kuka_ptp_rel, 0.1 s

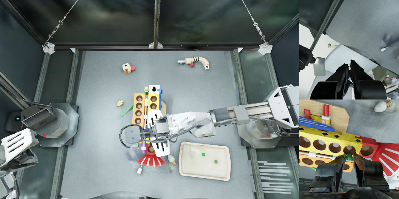R joints 7 17 -7 1 64 -3, -69 23 157, -4 27 -96, -98 -18 -1, 12. L joints -56 -39 19 1 92 -2, -157 356 316, -25 -18 -95, 57 -82 0, 0. Camera -146 29 828, 32 1 -95, 1 -100 0

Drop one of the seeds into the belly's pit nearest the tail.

R: PTP_REL {A1 -0.01, A2 -0.05, A3 -0.02, A4 0.01, A5 0.04, A6 -0.01}
R: GRIP(0.0)
